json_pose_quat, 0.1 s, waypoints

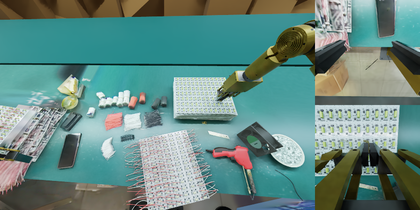R 679 -328 100, 29 0 -96, 1 -100 0, 3. L 342 479 153, -3 0 -100, -1 -100 0, 91. Camera 296 -59 626, 53 7 -84, 6 -100 -4
{"right": {"position": [0.679, -0.328, 0.100], "rotation": [0.000, 0.989, 0.005, 0.146], "gripper": 0.003}, "left": {"position": [0.342, 0.479, 0.153], "rotation": [0.000, 1.000, -0.006, -0.016], "gripper": 0.091}}

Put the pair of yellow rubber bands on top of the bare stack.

{"right": {"rotation": [-0.004, 0.989, 0.009, 0.147], "gripper": 0.032}}
